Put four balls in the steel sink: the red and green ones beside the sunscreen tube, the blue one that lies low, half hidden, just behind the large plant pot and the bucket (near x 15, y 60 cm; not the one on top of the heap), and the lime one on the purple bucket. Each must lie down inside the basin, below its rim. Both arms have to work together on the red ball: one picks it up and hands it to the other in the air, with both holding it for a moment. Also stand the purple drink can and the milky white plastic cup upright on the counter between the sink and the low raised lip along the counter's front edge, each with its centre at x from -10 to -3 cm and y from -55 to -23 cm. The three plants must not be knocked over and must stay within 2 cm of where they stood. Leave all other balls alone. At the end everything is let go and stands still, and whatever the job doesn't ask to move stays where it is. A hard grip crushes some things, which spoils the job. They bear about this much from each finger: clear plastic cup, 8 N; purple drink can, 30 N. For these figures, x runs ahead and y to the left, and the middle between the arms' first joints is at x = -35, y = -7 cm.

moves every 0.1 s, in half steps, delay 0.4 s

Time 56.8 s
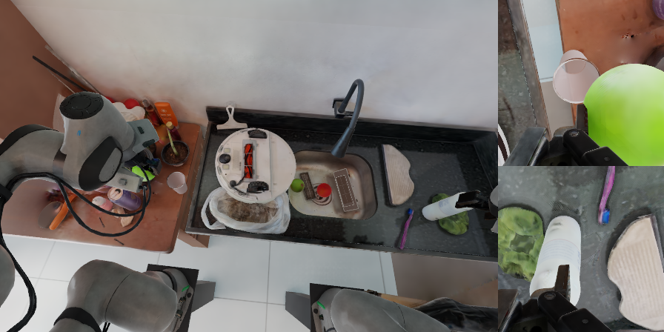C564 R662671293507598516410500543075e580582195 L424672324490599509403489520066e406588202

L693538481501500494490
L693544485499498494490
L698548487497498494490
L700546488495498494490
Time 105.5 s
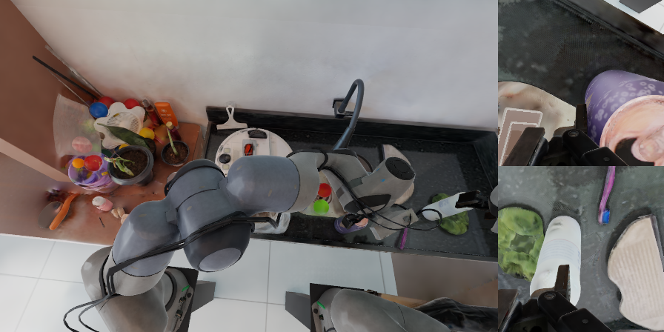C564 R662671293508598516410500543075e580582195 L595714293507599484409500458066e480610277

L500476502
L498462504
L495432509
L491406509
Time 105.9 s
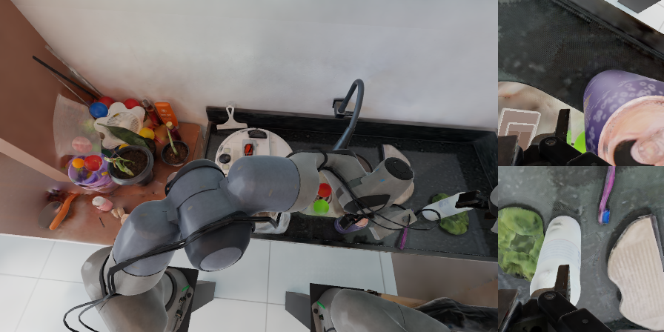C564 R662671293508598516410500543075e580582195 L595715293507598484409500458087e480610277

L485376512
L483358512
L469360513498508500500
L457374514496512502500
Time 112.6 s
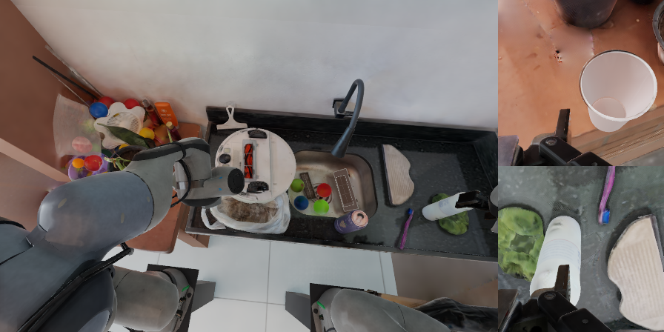C564 R662671293508598516410500543075e580582195 L434712334436570531542499591087e434578248

L472586523496500496500
L464572524
L460560524
L464548522
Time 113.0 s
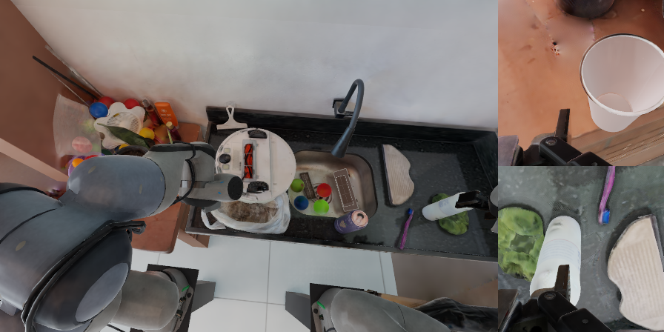C564 R662671293508598516410500543075e580582195 L432724335435569532543499590087e436580260

L468540517
L481526512
L491514507
L498506502
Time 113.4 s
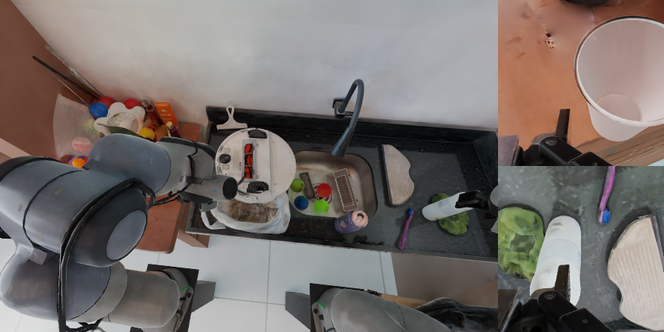C564 R662671293508598516410500543075e580582195 L426734338435570531543500590087e436584272

hold
hold
hold
hold
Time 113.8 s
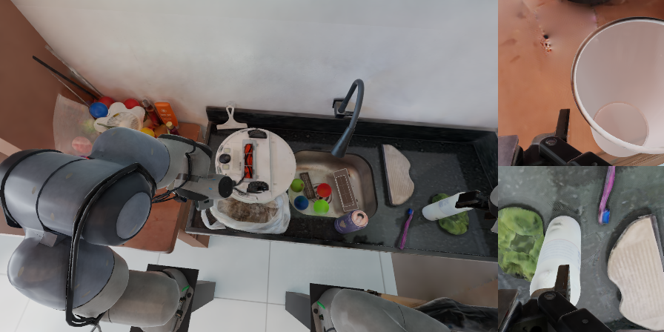C564 R662671293508598516410500543075e580582195 L424737339435570530542500591087e435586276

hold
hold
L502496496
L502496496
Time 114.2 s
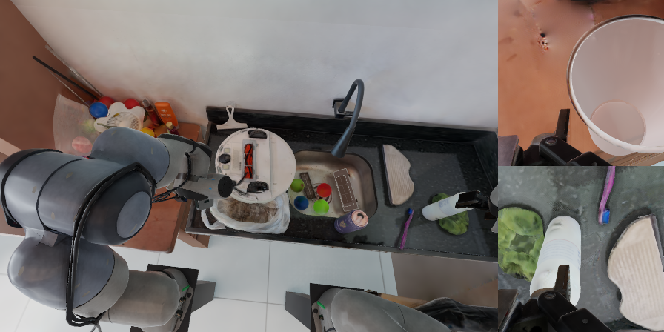C564 R662671293508598516410500543075e580582195 L424738340436571530543500590087e435586277

L502496496
L502496496
L500496498
L498496498
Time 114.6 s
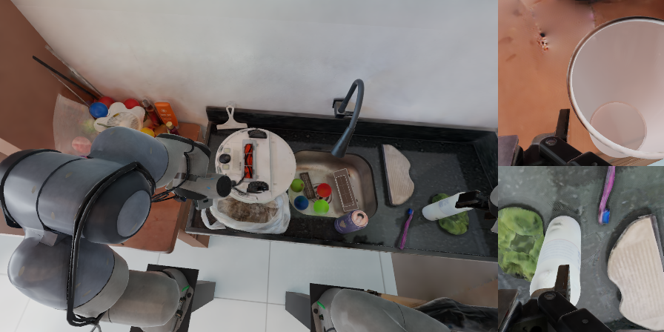C564 R662671293508598516410500543075e580582195 L424738340436571530542500591087e435586277

L498494500
L498494500
L498494500
L500494500
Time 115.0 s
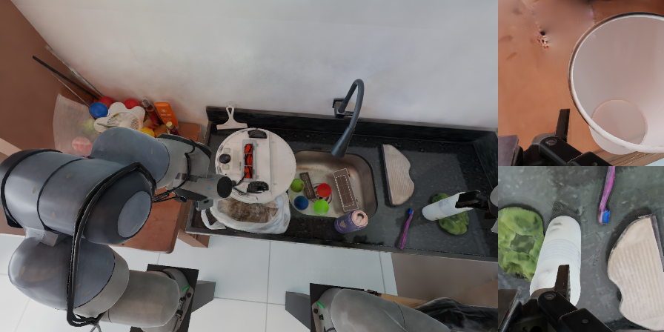C564 R662671293508598516410500543075e580582195 L424738339436571530543500590087e435586276

L500494500500500500483
L500494500500500500483
L500496498500500500484
L500496498
L500488498
L500478500
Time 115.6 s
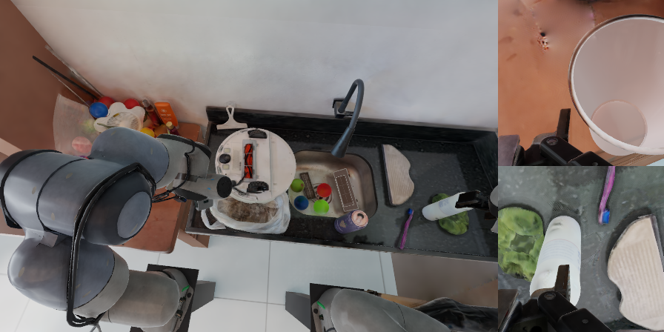C564 R662671293508598516410500543075e580582195 L424737340436571530543500590071e435586276

L500462500
L502452498
L501438494
L503430494
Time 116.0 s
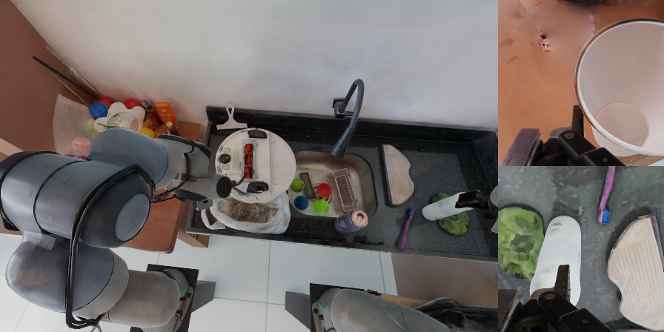C564 R662671293508598516410500543075e580582195 L424736340436571531543499590070e435585274

L503412492
L505398491
L505396491
L503398492
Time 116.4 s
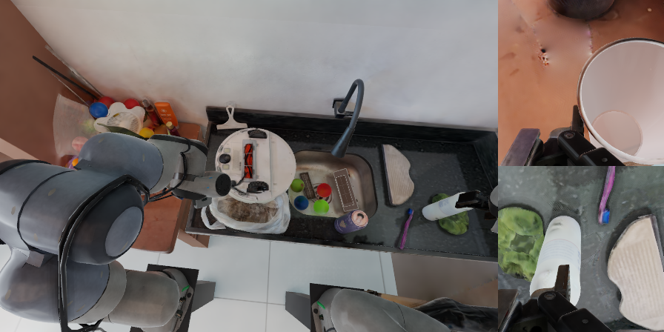C564 R662671293508598516410500543075e580582195 L423729340436570531543499590070e434582267

L501420490
L499440488
L499468488
L501486490494498503500
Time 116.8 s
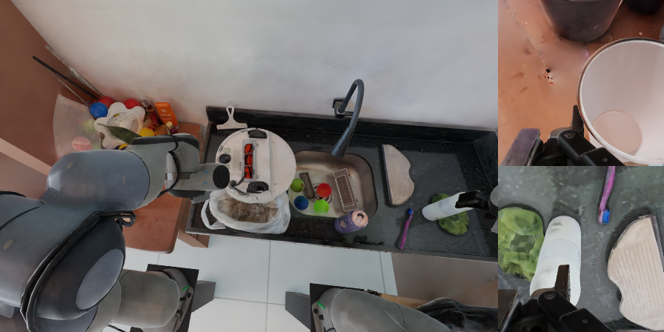C564 R662671293508598516410500543075e580582195 L424715341437571531543498590070e432578253

L501498492492498503500
L501502494492498503500
L502502496492498503500
L502502496492498503500
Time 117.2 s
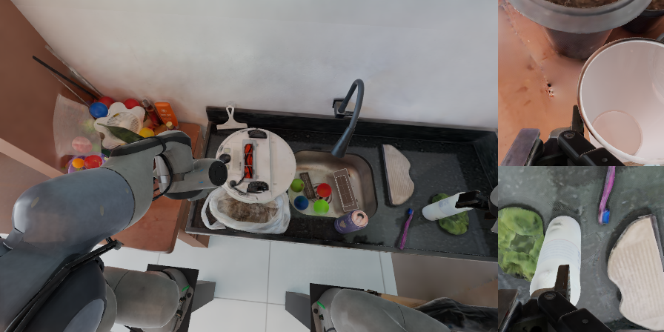C564 R662671293508598516410500543075e580582195 L424707340437571533544496590070e431577243

L504500500494498503500
L504500504
L505500508
L503500508
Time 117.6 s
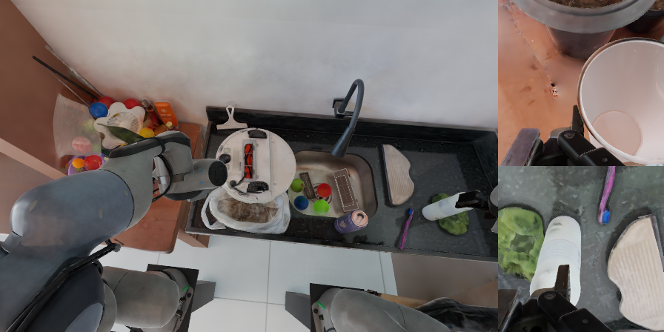C564 R662671293508598516410500543075e580582195 L423707339437571531543498590070e431577242

L501504506
L500506504
L498508502
L498508502
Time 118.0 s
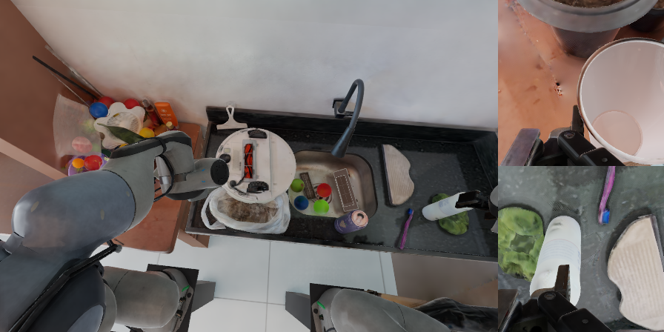C564 R662671293508598516410500543075e580582195 L424707339436571531543500590070e431577242

L498506502
L498504502
hold
hold
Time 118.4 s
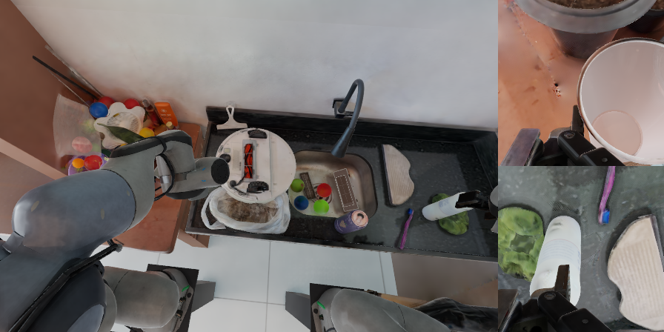C564 R662671293508598516410500543075e580582195 L424707339436571530543500590070e431577243

hold
hold
hold
hold
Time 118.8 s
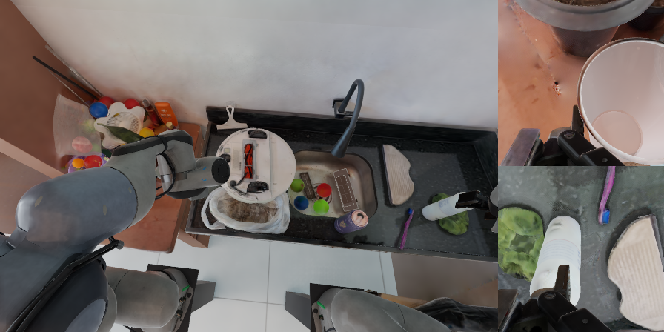C564 R662671293508598516410500543075e580582195 L424707340436571530543501590070e431577244

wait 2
L514494495
L525488491502502500500
L552476481502506500500
L574462475502508500500
L603442462502512502500
L620426454502514504500
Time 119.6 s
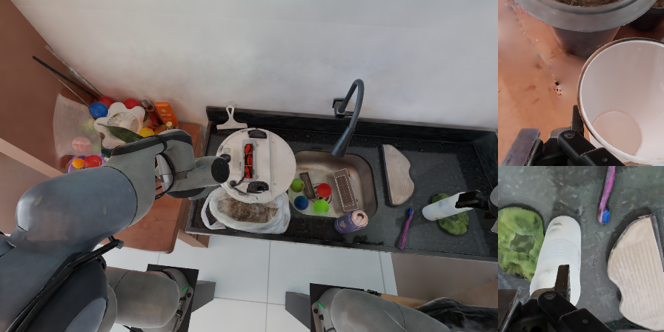C564 R662671293508598516410500543075e580582195 L425707339436571529542500591070e432577243

L640416448502522504500
L651416443504528504500
L659428442504538502500
L661440442502544502500
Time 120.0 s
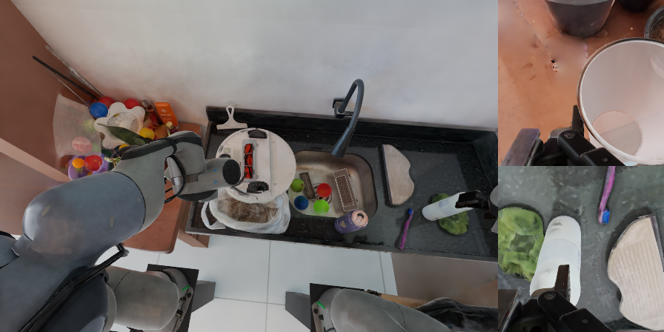C564 R662671293508598516410500543075e580582195 L438704335438572530544501590070e433577240

L661456444502552502500
L661466446500558502500
L664476448500564502500
L670486449500570502500
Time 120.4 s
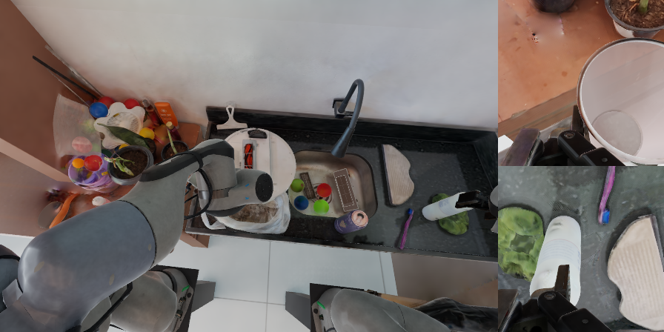C564 R662671293508598516410500543075e580582195 L464695328444572541559500581070e433577233

L674492451500572500500
L677496456502576502500
L679504458502578502500
L681512460500578504500
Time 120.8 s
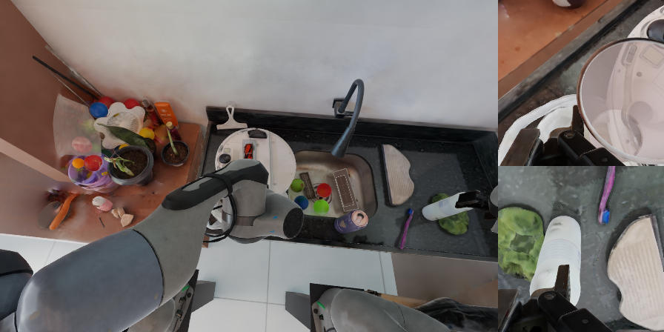C564 R662671293508598516410500543075e580582195 L490692319459572556580500559070e433577230

L677522458500578504500
L673528457498578504500
L664538456498580504500
L654542453498580504500
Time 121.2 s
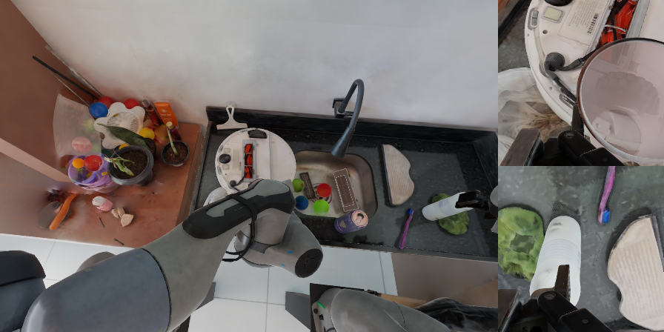C564 R662671293508598516410500543075e580582195 L515690312484571569597498525070e435578230

L642550454498578502500
L632556453498576502500
L614566459498566502500
L601576466498558500500
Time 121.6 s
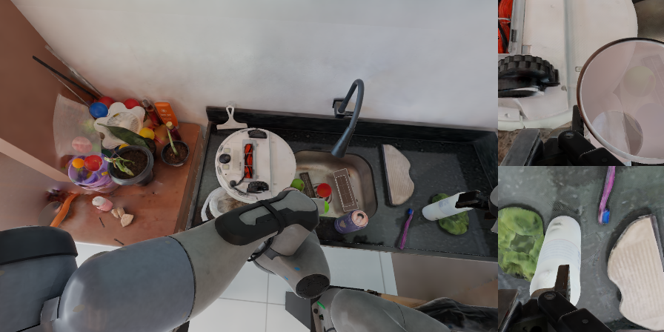C564 R662671293508598516410500543075e580582195 L540694305511570570599499485070e441578238

L572590477496540500500
L549602485494524499500
L529596489494514499500
L519584492496508498500
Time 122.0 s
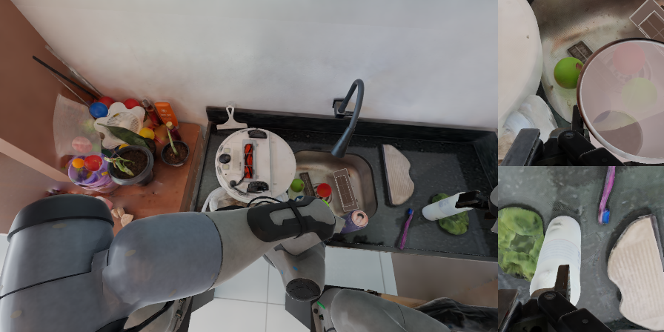C564 R662671293508598516410500543075e580582195 L556701299534569563587502451070e448581249

L516568494
L516554494
L515544492
L513538493
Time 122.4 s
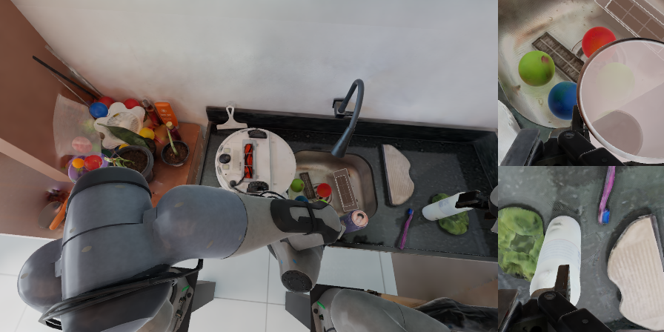C564 R662671293508598516410500543075e580582195 L561714298539572558583501444070e456585260

L513526491
L511516493
L511508493
L510502495504504498500
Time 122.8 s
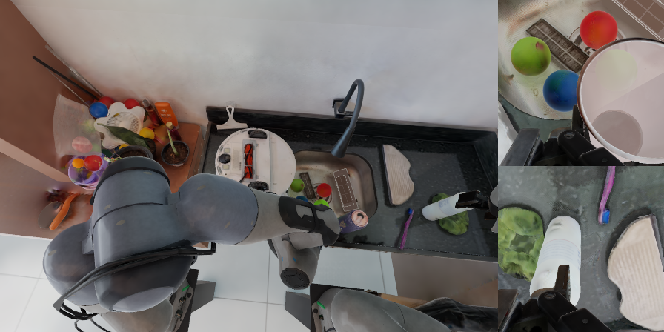C564 R662671293508598516410500543075e580582195 L561722298539572557583500444070e460589266

L509502493504504498500
L507502493504504498500
L507502493
L504502496
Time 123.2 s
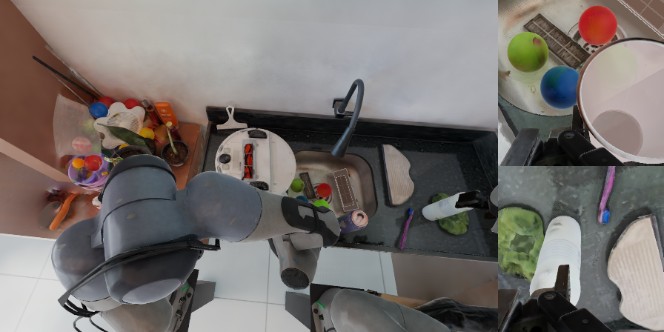C564 R662671293508598516410500543075e580582195 L561723298539572557583500444070e461590267

hold
hold
hold
hold
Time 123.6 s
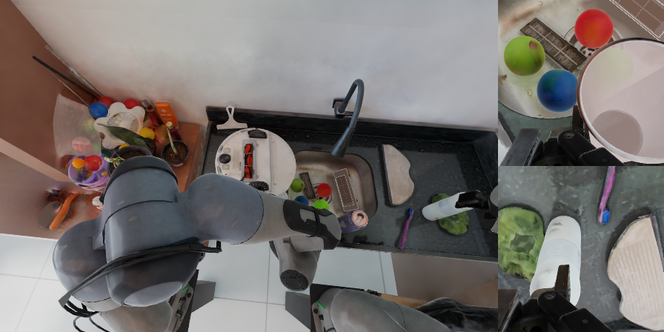C564 R662671293508598516410500543075e580582195 L563723297540571558582500442070e462590267

hold
hold
hold
L500500498500500500517
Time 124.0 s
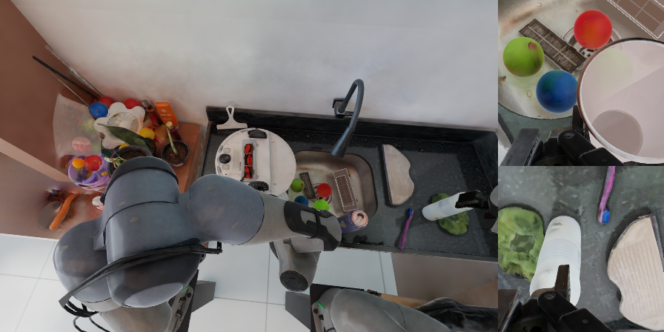C564 R662671293508598516410500543075e580582195 L562724297540571558582500442070e462590267

L500500498500500500517
L500500498500500500516
hold
L495490490
L490482485
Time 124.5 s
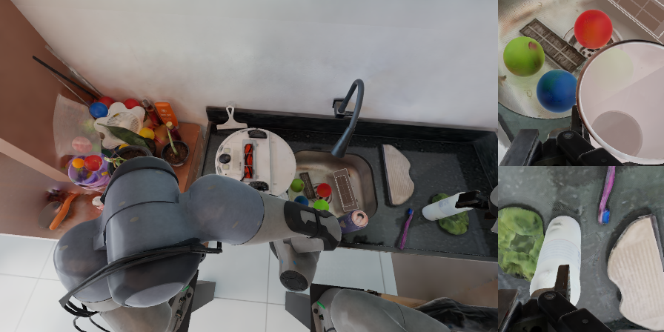C564 R662671293508598516410500543075e580582195 L562724297540571558582500442085e462590267

L479464470
L468446457
L455416446
L442390443
L439364454
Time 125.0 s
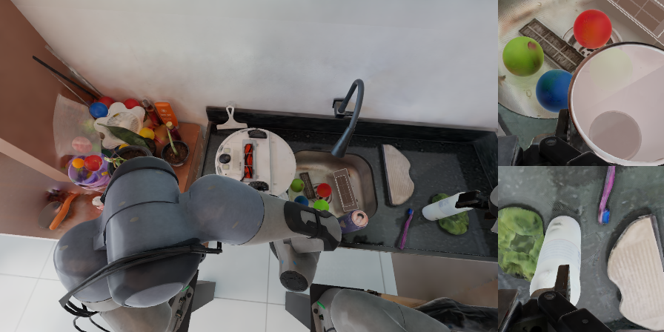C564 R662671293508598516410500543075e580582195 L563724296541571557581500442087e461590265

L440348464506500501500
L443356475508500501500
L446372483508500501500
L451404489508500501500
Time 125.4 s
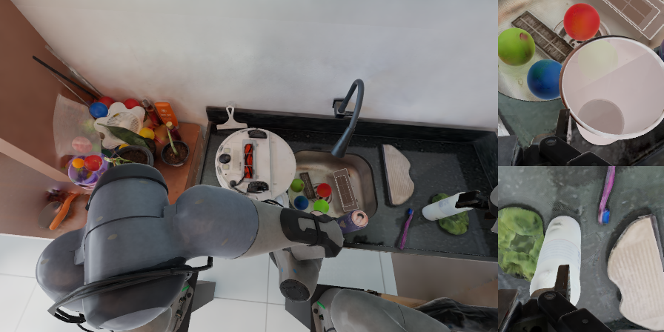C564 R662671293508598516410500543075e580582195 L561715288541573555582498442087e456585257

L457432490
L463462492
L471480493
L475490494
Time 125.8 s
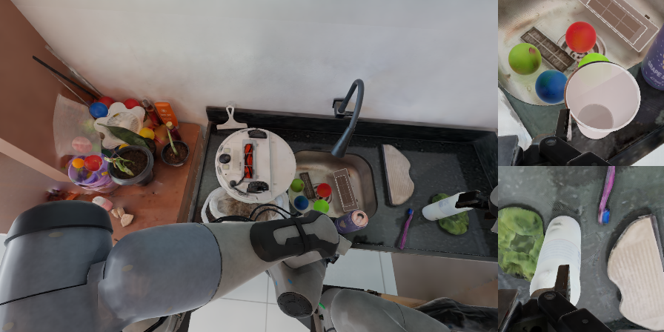C564 R662671293508598516410500543075e580582195 L558696285542571556581498442087e444579242

L479492494
L480492496
L481490496
L482490498
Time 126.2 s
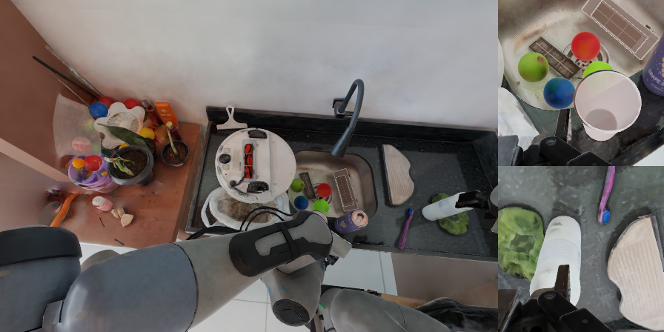C564 R662671293508598516410500543075e580582195 L556692284542570558581499442087e439578235

L486488499
L490490501
L494494503
hold
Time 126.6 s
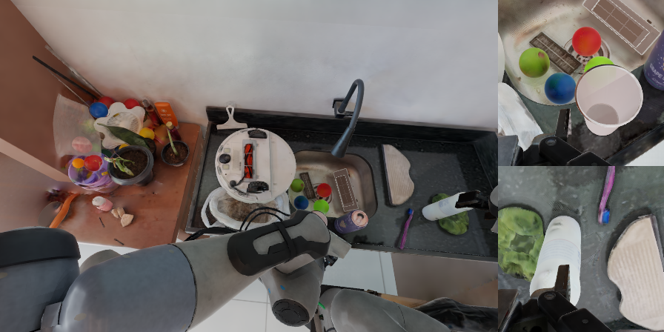C564 R662671293508598516410500543075e580582195 L555693284541571557581500442087e439578234

hold
L504506500
L504506498
L504506498
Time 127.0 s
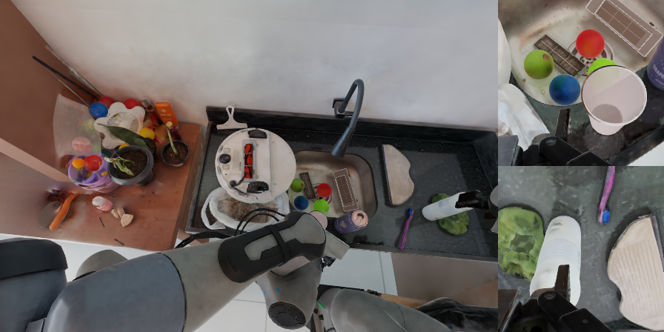C564 R662671293508598516410500543075e580582195 L553690284541570558581500442087e437578232

L504506498
L504506500
L504506500
L504506500
L504506500
L504506500
L504506500
L504504500
L504502500
L506498501
L506496501
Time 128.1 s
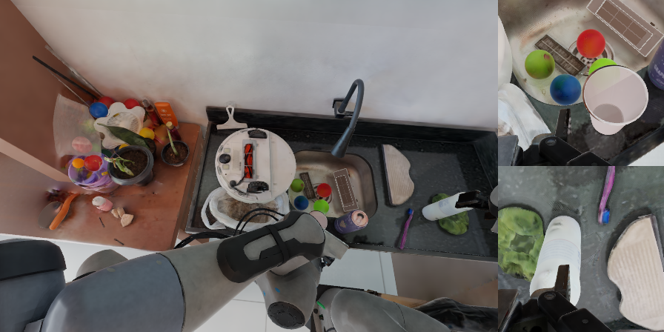C564 R662671293508598516410500543075e580582195 L553691284541571558581500442087e436578232

L506496501
L504496500
L502498500
hold
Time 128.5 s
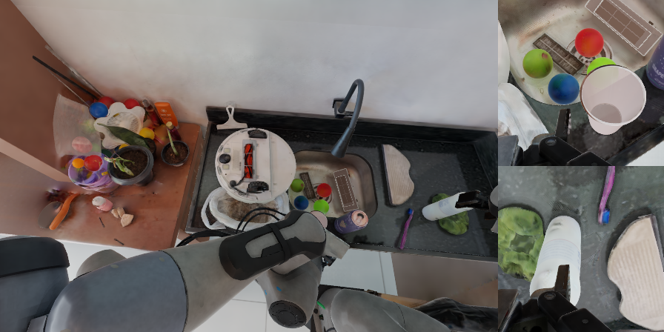C564 R662671293508598516410500543075e580582195 L553691284541571557581500442087e437578233

done
